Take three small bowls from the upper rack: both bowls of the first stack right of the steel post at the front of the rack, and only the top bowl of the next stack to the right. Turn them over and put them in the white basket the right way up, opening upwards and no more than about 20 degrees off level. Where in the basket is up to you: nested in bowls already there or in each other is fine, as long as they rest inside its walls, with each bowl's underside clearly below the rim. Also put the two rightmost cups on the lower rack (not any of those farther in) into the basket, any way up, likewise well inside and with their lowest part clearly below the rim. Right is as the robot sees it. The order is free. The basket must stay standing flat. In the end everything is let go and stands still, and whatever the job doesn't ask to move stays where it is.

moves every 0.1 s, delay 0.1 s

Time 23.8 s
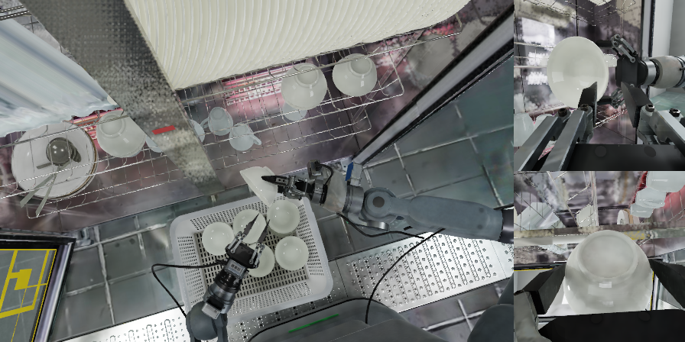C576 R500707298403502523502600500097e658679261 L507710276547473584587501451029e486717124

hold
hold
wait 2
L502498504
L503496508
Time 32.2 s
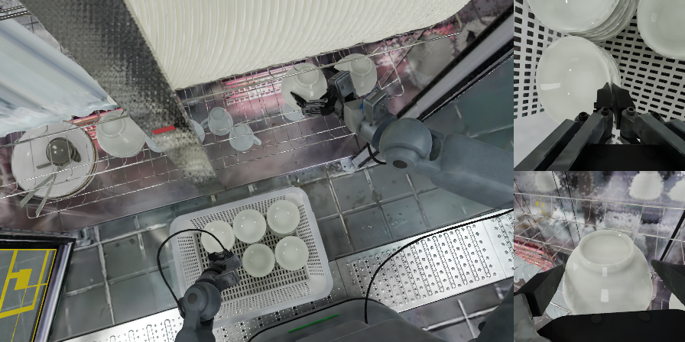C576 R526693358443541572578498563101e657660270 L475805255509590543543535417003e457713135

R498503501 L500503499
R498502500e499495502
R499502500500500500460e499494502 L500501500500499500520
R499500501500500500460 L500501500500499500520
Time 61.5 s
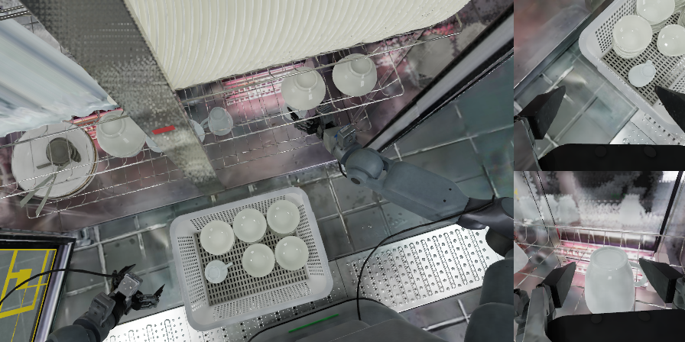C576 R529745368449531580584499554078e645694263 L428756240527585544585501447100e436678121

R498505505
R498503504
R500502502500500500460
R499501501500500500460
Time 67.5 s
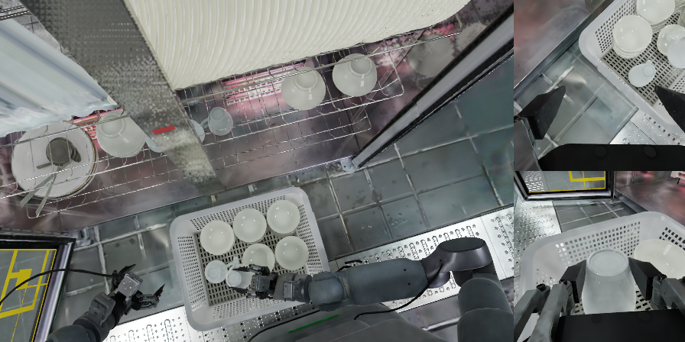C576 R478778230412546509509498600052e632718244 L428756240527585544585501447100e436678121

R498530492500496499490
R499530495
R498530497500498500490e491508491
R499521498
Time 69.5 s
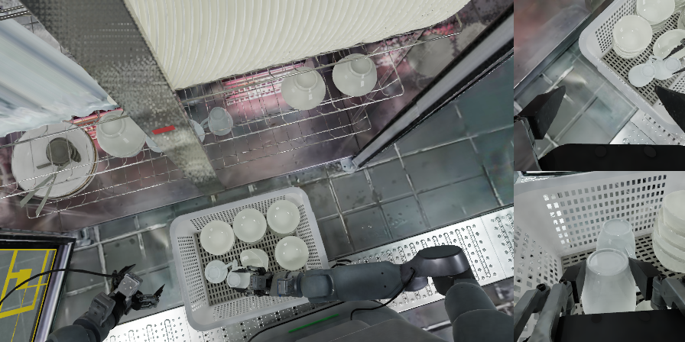C576 R477805227412547504504498600052e623724239 L428756240527585544585501447100e436678121

hold
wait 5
R500501499500500499527
R500501499500500499527
R500501500500500500524
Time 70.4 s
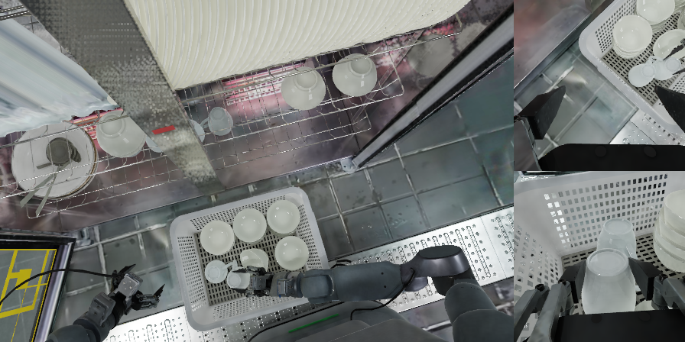C576 R477806226412547504504498600062e623724239 L428756240527585544585501447100e436678121

R499500501500501501508
R502494501
R503488500
R509473501
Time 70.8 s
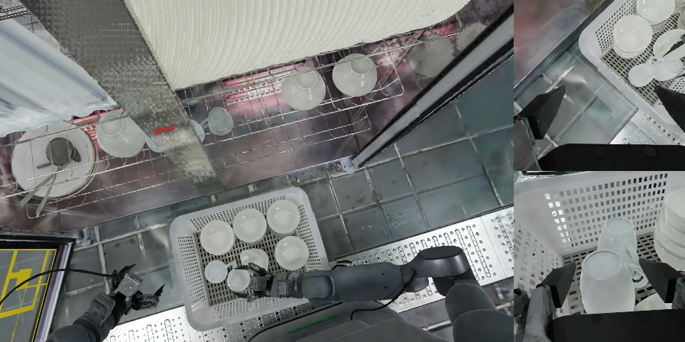C576 R477805226412547504504499600077e624723239 L428756240527585544585501447100e436678121

R514462502
R519450502500500501524
R521444501500500501524
R524441500500500501517
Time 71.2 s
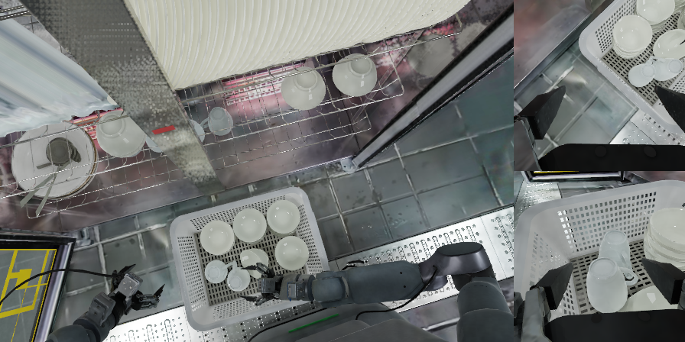C576 R485791226413548504504499600090e634717241 L428756240527585544585501447100e436678121

R525441499500500502505
R527441500
R528442500
R526444500e535469497
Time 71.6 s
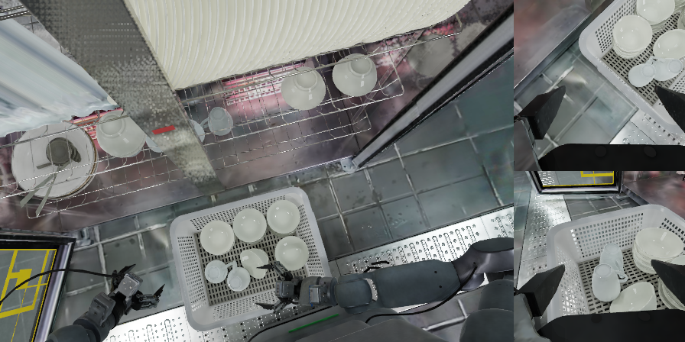C576 R497770225412548504504499600101e649706243 L428756240527585544585501447100e436678121

R525446500e532468495
R518460498
R512471499
R505486499
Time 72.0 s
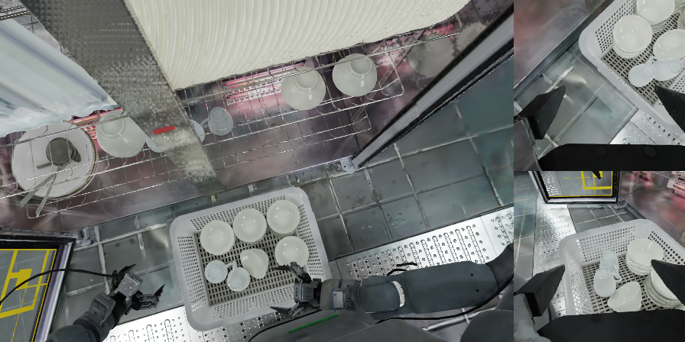C576 R506753225412547504504498600101e660695243 L428756240527585544585501447100e436678121

R502494501
R500499501
hold
hold
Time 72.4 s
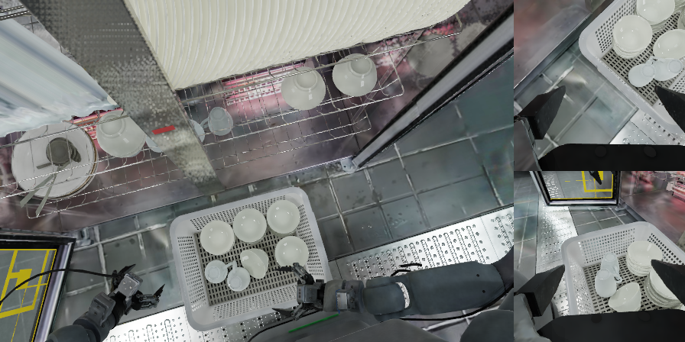C576 R507751225412547504504499600101e661694243 L428756240527585544585501447100e436678121

hold
R497504501501499499473
R495509501501498497473
R488518502502495495480
R484524503502493494495
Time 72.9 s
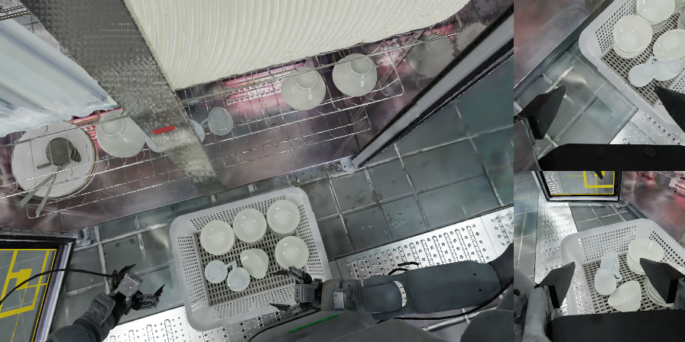C576 R506754225413550502501498600077e659696244 L428756240527585544585501447100e436678121

R482529505503492492500
R482532505503492491500
R480531504503492492500
R481532504503492492500
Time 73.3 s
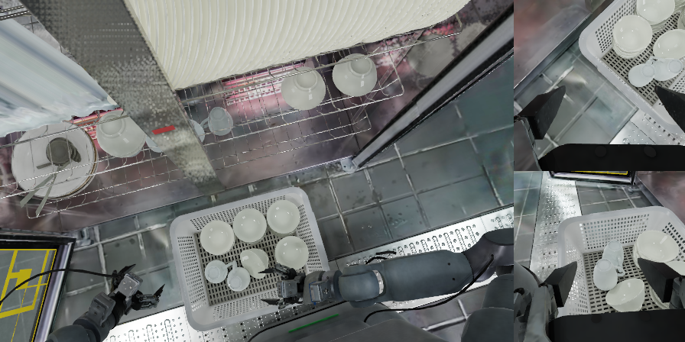C576 R499765225420559495490495599075e648703249 L428756240527585544585501447100e436678121

R482533504503493492500
R484533504503493492500
R490521503502496495500e476501519
R493518503502497497500e481498517
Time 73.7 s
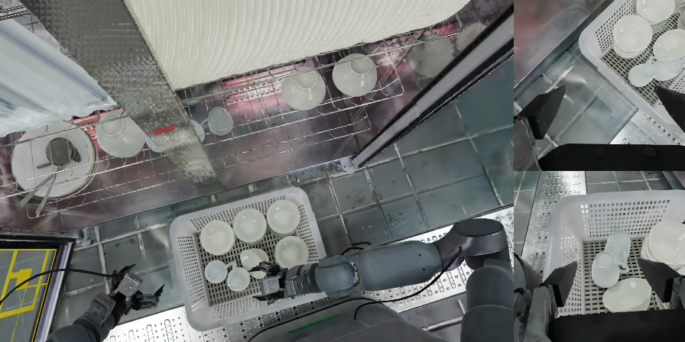C576 R493777226427568489479494598075e636709255 L428756240527585544585501447100e436678121

R494520501502496497500
R494520500502497497500
R497511501
R498510500501498498500e488496511
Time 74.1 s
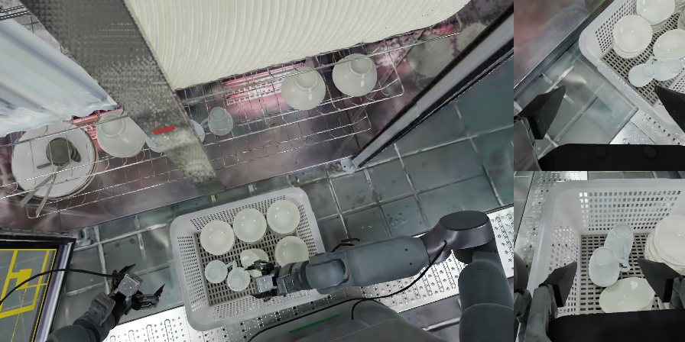C576 R491784226430570488476493597075e629709260 L428756240527585544585501447100e436678121

R497510500501498498500e486495514
R496510502501498498500
R498509500501498498500
R498508499501498498500
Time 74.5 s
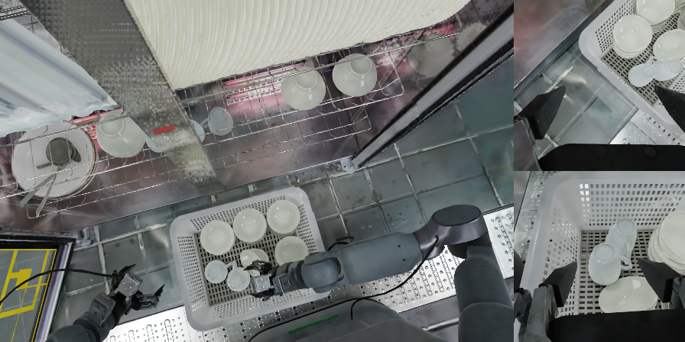C576 R490788226432573487473493596075e625708263 L428756240527585544585501447100e436678121

R498507499501497498500
R498506500501497498500e486493514
R498505501e486491516
R498504502501498498500
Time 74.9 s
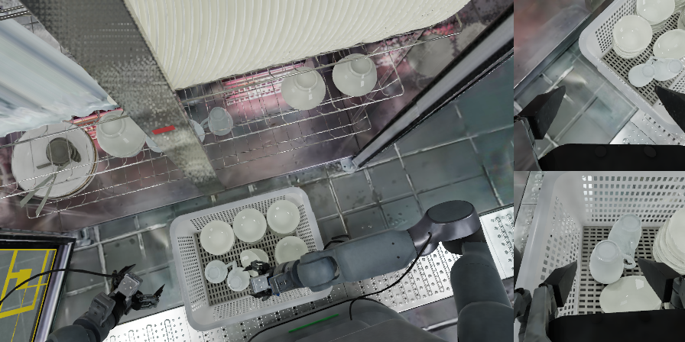C576 R490791225435574485470493595075e622707266 L428756240527585544585501447100e436678121

R499503500
R498500501
hold
hold
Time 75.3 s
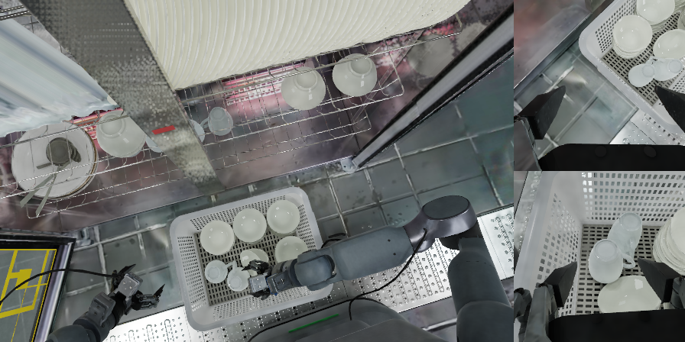C576 R489792225436576485469493595075e619706268 L428756240527585544585501447100e436678121

R497505499
R494509498
R490517497
R487523497e478505502
R488526497499500499500e476504503
